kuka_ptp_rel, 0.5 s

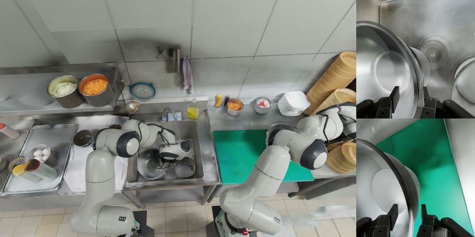R joints -31 46 -47 -78 44 85 -64, 361 -822 495, 12 43 -89, -27 -85 -45, 40. L joints -5 48 -32 -121 68 132 -91, 405 58 215, 10 35 -93, 3 -94 -35, 40. Camera -100 -7 1540, 56 -3 -83, -6 -100 -1

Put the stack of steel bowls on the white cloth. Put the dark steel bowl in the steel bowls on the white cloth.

R: PTP_REL {A1 -0.27, A2 -0.11, A3 0.26, A4 -0.13, A5 0.18, A6 0.06, A7 -0.06}
R: GRIP(0.3)
L: PTP_REL {A1 0.23, A2 0.07, A3 -0.21, A4 -0.03, A5 0.31, A6 0.06, A7 -0.49}
L: GRIP(0.6)
